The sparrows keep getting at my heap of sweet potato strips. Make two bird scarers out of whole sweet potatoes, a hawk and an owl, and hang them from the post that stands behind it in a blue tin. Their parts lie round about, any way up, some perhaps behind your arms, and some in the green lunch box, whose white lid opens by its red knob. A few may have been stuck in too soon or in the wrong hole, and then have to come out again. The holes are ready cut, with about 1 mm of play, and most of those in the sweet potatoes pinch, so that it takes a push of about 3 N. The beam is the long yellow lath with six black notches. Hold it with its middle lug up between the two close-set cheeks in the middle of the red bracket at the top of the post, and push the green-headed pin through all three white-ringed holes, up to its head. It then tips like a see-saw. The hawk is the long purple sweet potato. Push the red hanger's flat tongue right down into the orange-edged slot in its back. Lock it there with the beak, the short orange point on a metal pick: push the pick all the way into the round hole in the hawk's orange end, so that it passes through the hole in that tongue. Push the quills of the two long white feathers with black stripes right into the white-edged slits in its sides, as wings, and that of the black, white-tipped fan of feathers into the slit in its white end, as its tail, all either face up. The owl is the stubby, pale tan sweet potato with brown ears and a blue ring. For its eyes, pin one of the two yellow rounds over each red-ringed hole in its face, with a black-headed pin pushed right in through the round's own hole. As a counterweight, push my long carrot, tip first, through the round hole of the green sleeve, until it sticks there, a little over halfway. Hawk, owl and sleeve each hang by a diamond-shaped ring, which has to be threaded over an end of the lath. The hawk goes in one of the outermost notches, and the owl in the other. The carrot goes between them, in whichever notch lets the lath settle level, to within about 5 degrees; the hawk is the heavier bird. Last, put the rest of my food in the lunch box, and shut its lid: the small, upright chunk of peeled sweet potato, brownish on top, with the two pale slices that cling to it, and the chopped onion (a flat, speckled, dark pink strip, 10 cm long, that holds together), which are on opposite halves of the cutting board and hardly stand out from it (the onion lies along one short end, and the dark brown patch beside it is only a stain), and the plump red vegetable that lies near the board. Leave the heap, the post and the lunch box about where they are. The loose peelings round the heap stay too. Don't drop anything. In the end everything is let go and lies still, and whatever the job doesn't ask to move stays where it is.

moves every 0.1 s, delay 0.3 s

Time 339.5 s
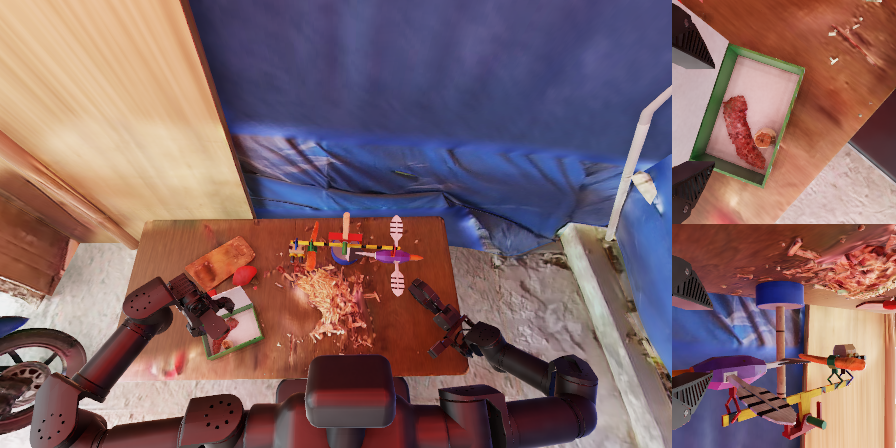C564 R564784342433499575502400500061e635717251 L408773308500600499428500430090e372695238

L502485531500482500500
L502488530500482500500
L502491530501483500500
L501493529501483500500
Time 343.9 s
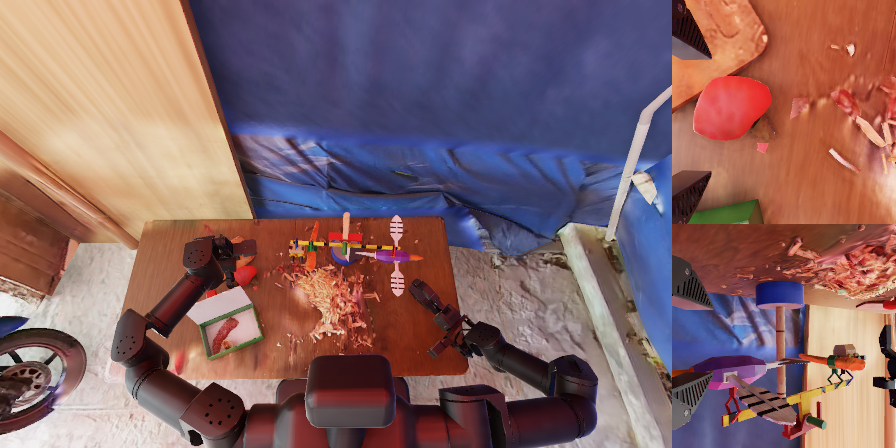C564 R564784342433499575502400500061e635717251 L411800352500600500517500401098e386718274

L504507500500497500500
L504507500500497500500
L504507500500497500500
L504507500500497500500
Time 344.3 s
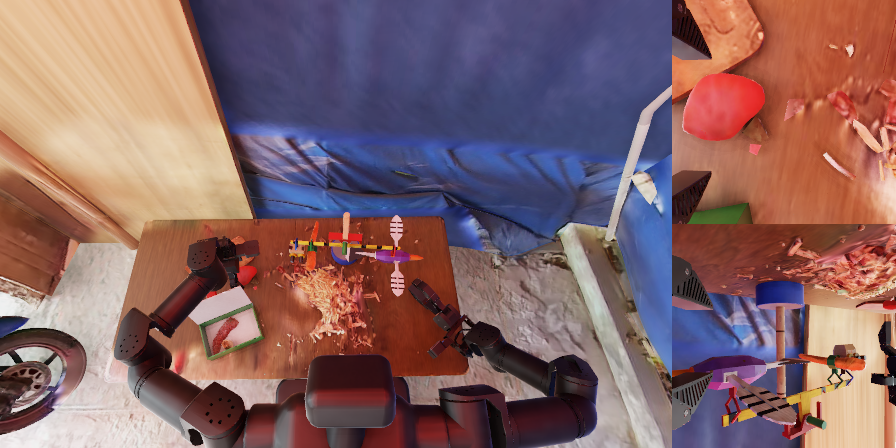C564 R564784342433499575502400500061e635717251 L413802352500600500520500402099e387720275

L502504500
L501504500
L501506501
L502507500500498500500
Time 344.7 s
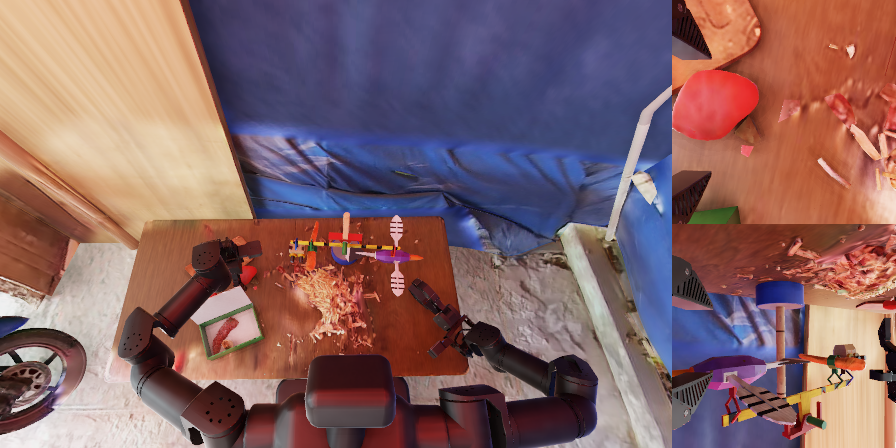C564 R564784342433499575502400500061e635717251 L414805352500600500523500403099e388721276

L502507500
L501507500
L501508500
L501506500
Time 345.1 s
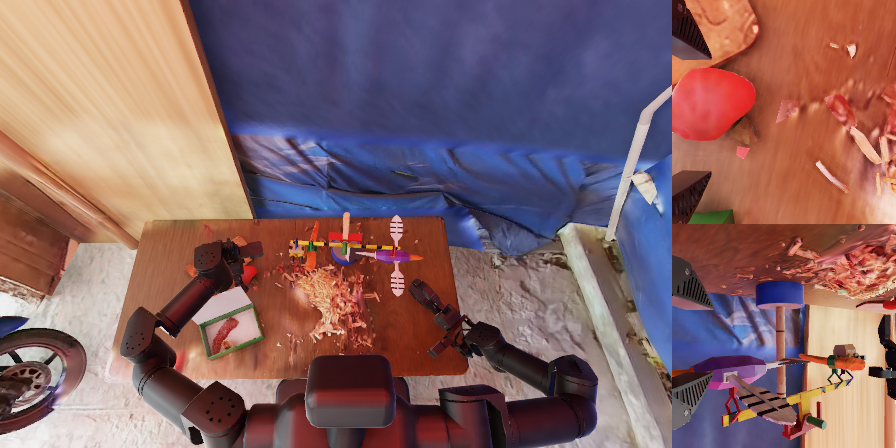C564 R564784342433499575502400500061e635717251 L415807352500600500525500403099e388722276

L501506500
L501506500
L501507500
L500504500500499500460
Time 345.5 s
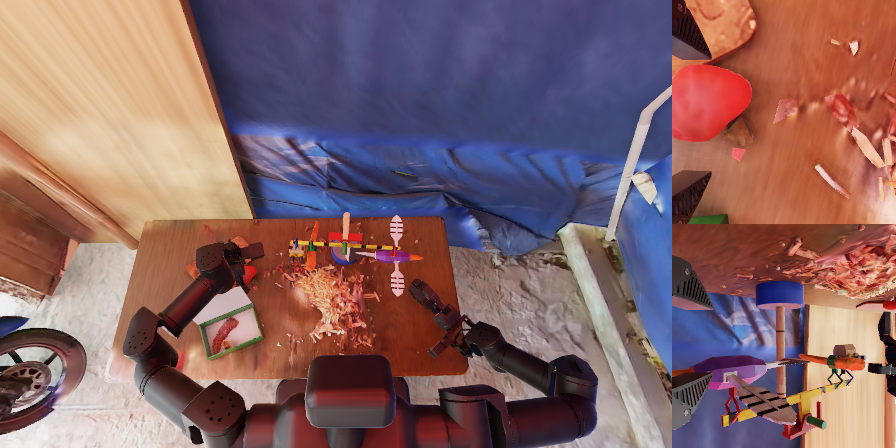C564 R564784342433499575502400500061e635717251 L415810352500600501525501403099e389723276

L500502500500499500460
L500500500500499500460
L501500500500500500460
L500500500500500500460
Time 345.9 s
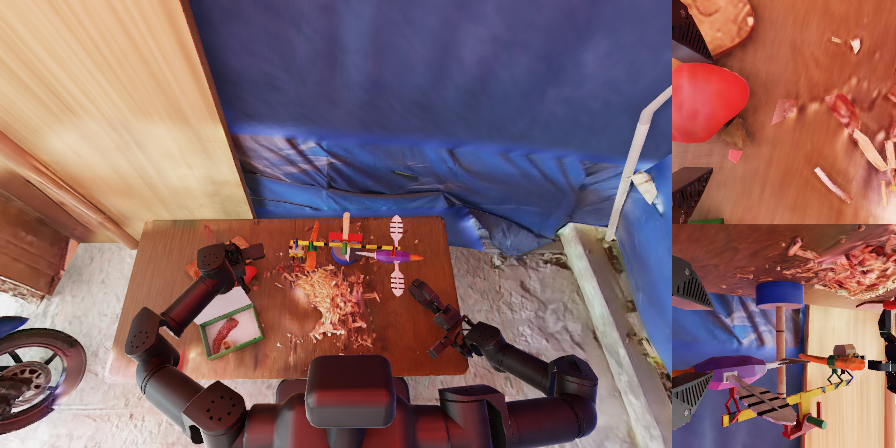C564 R564784342433499575502400500061e635717251 L415812352500600501526501403085e390724276

L500500500500500500460
L500500500500500500460
L500500500500500500460
L500500500500500500460
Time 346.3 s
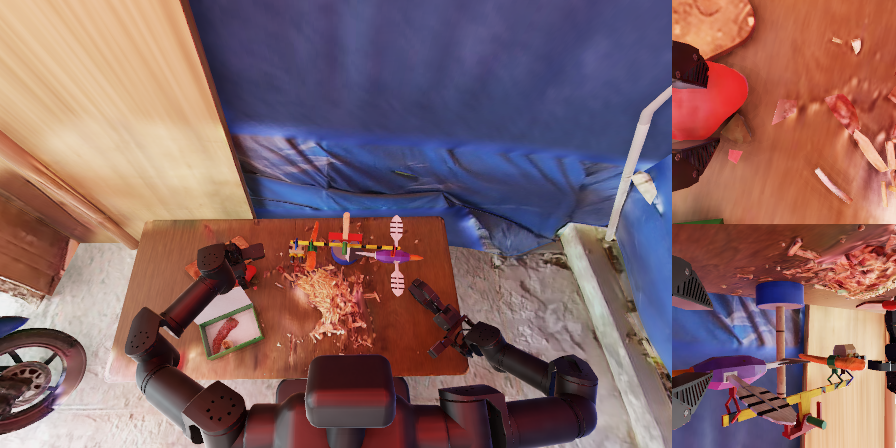C564 R564784342433499575502400500061e635717251 L415812352500600501526501403044e390724276

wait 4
L500477500
L500453500
L500438505
L501438505
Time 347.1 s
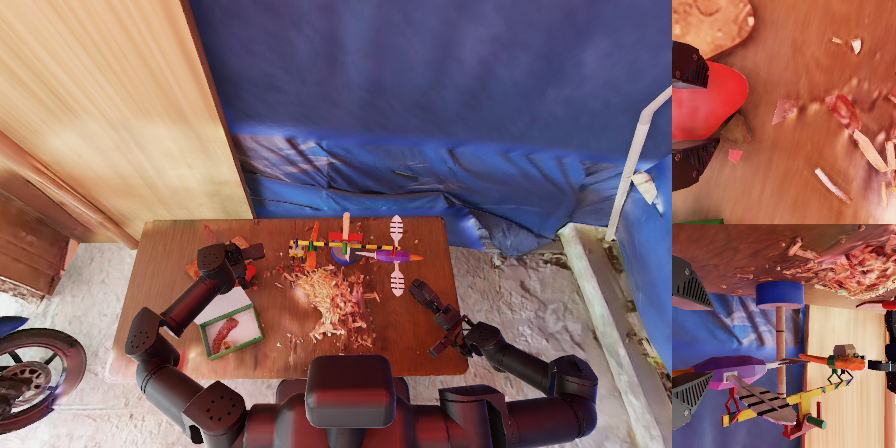C564 R564784342433499575502400500061e635717251 L415811351500600500526500403044e389723276

L504440502503505501490
L505441501505509502490
L509447497507513503490
L511452495508516504490
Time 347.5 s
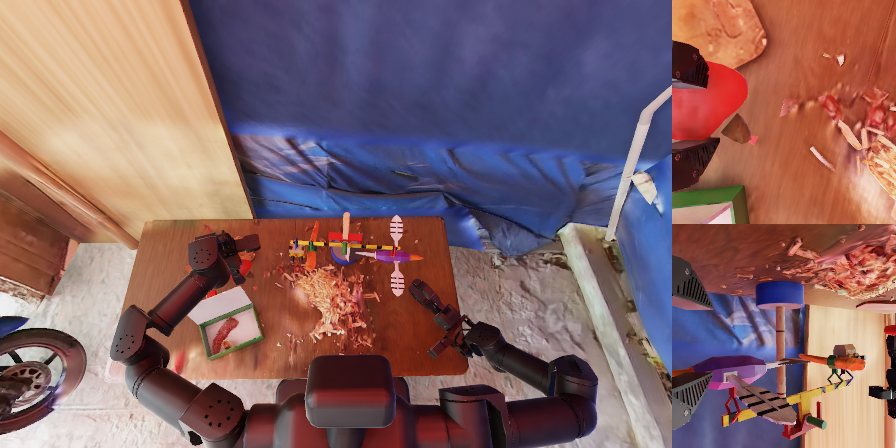C564 R564784342433499575502400500061e635717251 L415790351500600499525499403044e386716275

L513456493508518504490
L513457493509518504490
L511463493508518504490
L510467493508518503490
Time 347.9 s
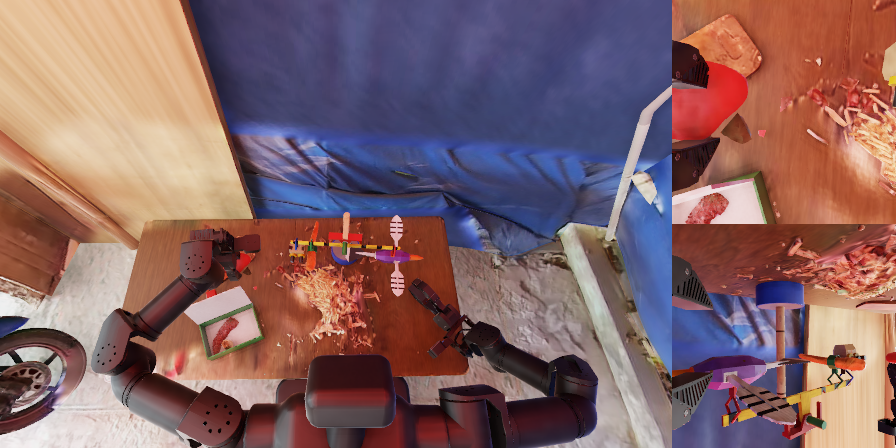C564 R564784342433499575502400500061e635717251 L419770348496600508506508401044e382709271

L508474492507517503490
L506479492506516504490
L506485492506517504490
L506488492506517504490
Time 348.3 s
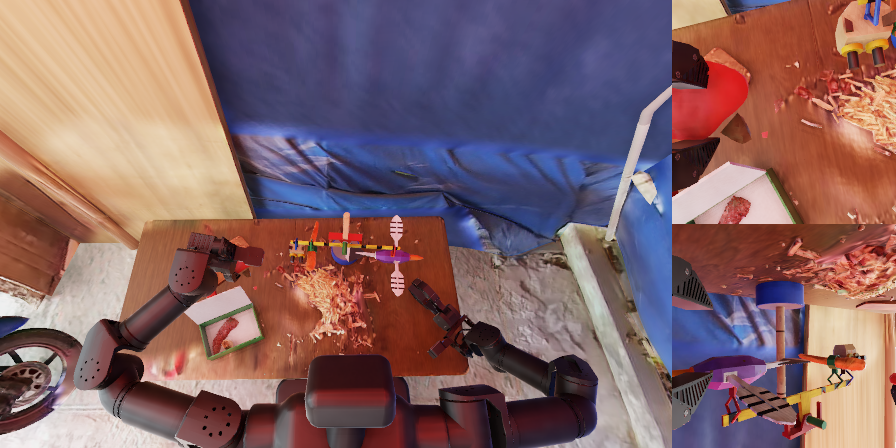C564 R564784342433499575502400500061e635717251 L423757345495598519480518404044e378704265

L505490490505517504490
L505491490504518504490
L503492490504518504490
L503493491504518504490
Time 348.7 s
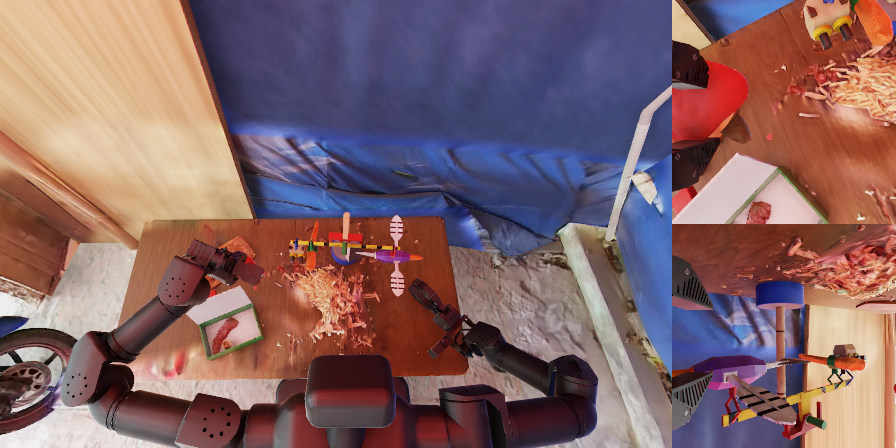C564 R564784342433499575502400500061e635717251 L425752341496596528456523413044e376701259

L503494490503518504490
L503495490503518504490
L502496489502518504490
L501497489501518504490
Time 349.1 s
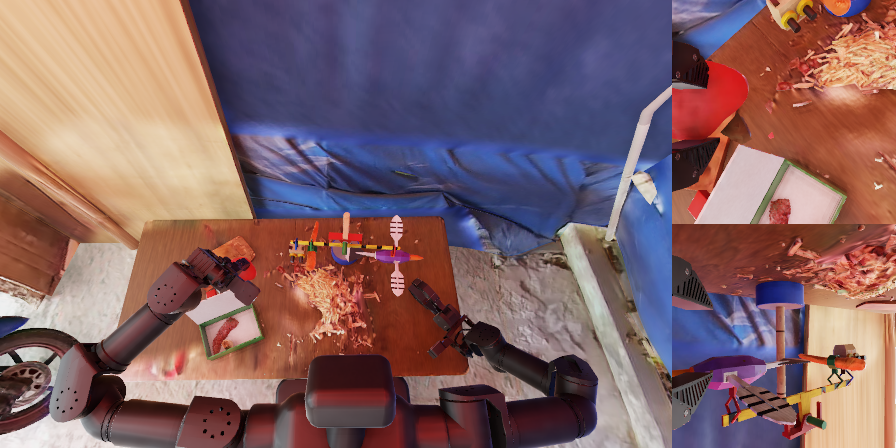C564 R564784342433499575502400500061e635717251 L427750336499594533434524429044e374699253

L501498490501517504490
L500500490501517504490
L500502490500517505490
L499502490499517505490
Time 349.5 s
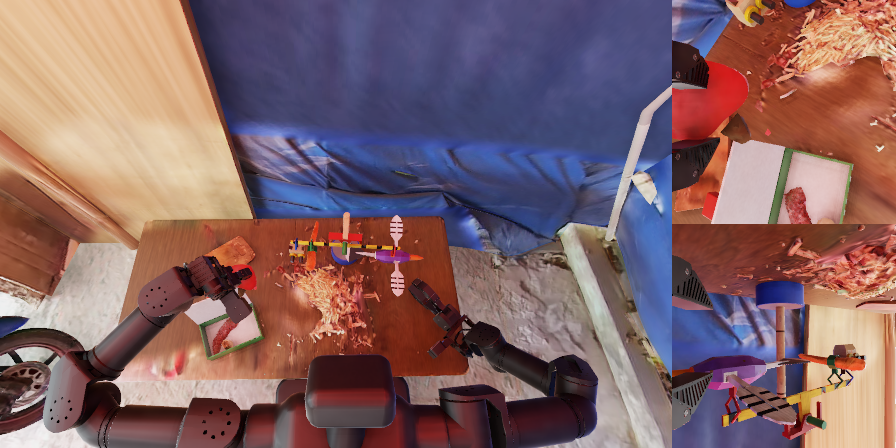C564 R564784342433499575502400500061e635717251 L428750331502594534416520450044e373698250

L499504489498518505490
L499505489498518505490
L498508488497517505490
L498511488496517505490
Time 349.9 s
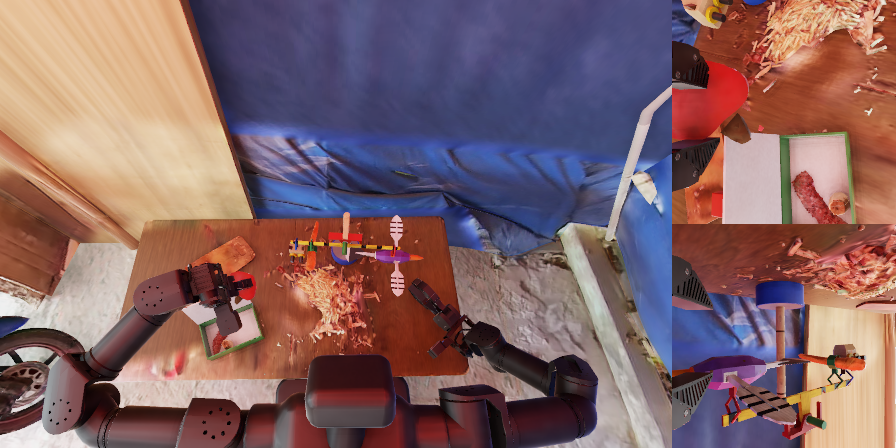C564 R564784342433499575502400500061e635717251 L428751326505595532405514473044e373697250

L497514487495517505490
L497516487495516505490
L495522486494516506490
L494528485493516506490
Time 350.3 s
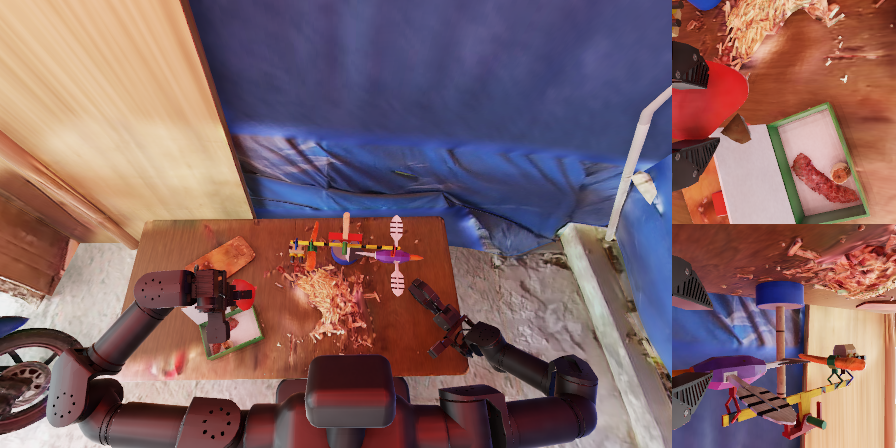C564 R564784342433499575502400500061e635717251 L427755321505596526400506498044e374699252

L493532486493514505490
L492534488493512505490
L493531489494510504490
L494532489494509503490
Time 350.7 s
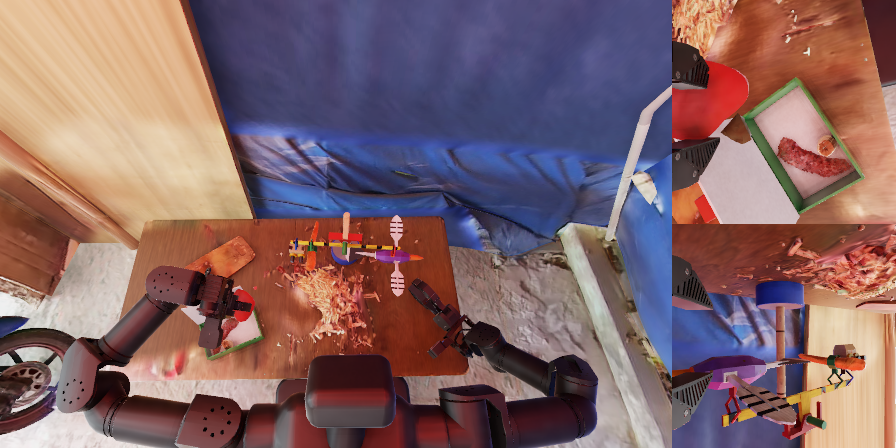C564 R564784342433499575502400500061e635717251 L425764316502598518402498521043e375701257

L493532489494509504490
L493531490494508504490
L495523492496506502490
L497519495497504501490
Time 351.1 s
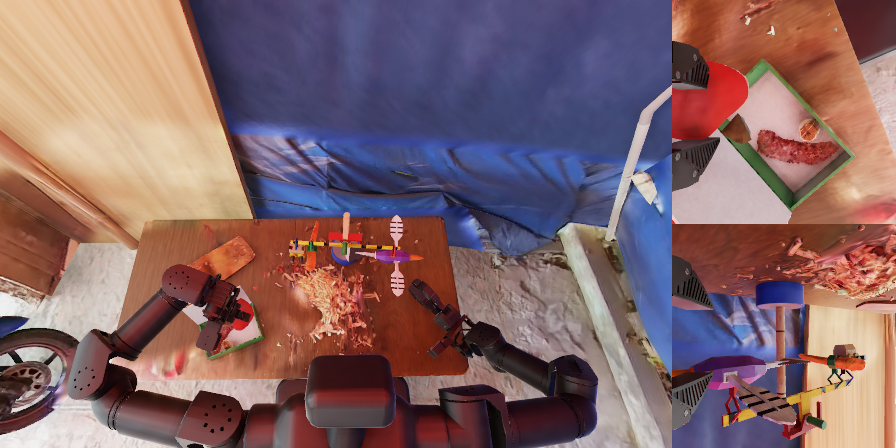C564 R564784342433499575502400500061e635717251 L421777312498599510407494536043e376705260

L498517497498502501490
L499515498499502501490
L499512498
L500509499
